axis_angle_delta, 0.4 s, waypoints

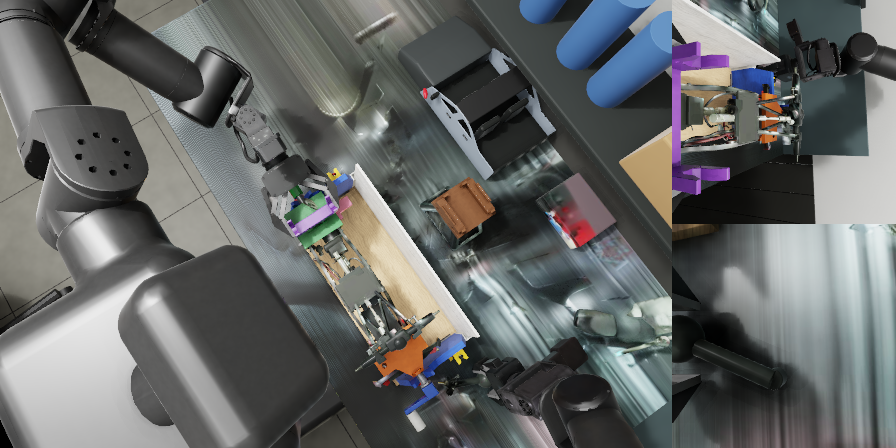R 344 -304 23, -17 4 -99, -4 -100 -4, 48. L 217 127 198, 2 -96 -29, -100 -1 -4, 85. Camera 157 -29 1026, 10 16 -98, 84 -55 0

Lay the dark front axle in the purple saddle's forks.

right position: 0.1 0.2 -0.1; rotation: -0.54 -0.13 0.83 0.4; gripper: 0.0
left position: 0.0 0.0 -1.0; rotation: 0.47 0.83 -0.29 0.2; gripper: 4.4
